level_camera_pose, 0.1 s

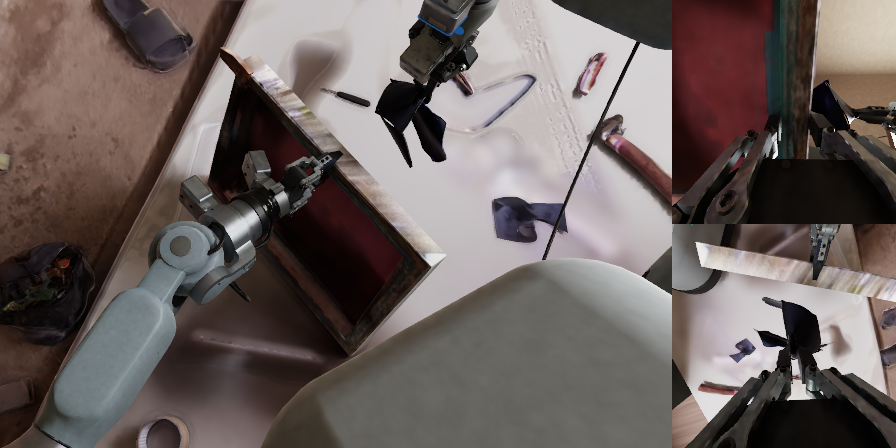R 124 765 433, -14 98 -12, -80 -4 60, 9. L -2 862 366, 65 42 63, 31 -91 28, 32. Camera 1180, 0 96 29, 100 0 0
R531691358486598488420496560009 L499715342565542563531409528032

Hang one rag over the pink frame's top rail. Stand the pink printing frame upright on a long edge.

R527688353486598487419496558000 L493712336568532566523405522000
